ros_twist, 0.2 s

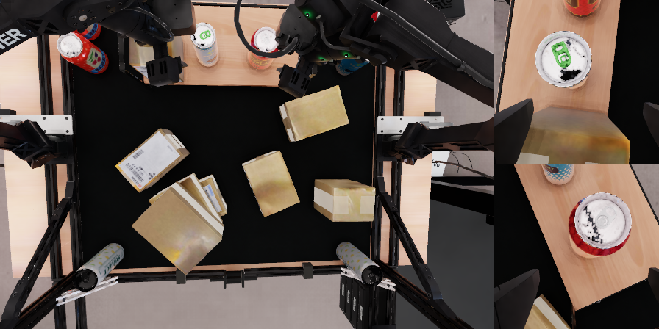R 198 -117 199, 21 38 -90, 92 -38 5, 80. L 205 98 211, 7 -41 -91, -99 -9 -3, 80. Camera 6 6 751, -8 -7 -99, 0 -100 7

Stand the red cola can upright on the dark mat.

right_twist: {linear: {x: 0.075, y: 0.039, z: -0.024}, angular: {x: -0.15, y: 0.28, z: -0.02}}
right_gripper: {position: 0.080}
left_twist: {linear: {x: 0.082, y: -0.043, z: -0.027}, angular: {x: 0.15, y: 0.22, z: -0.06}}
left_gripper: {position: 0.080}
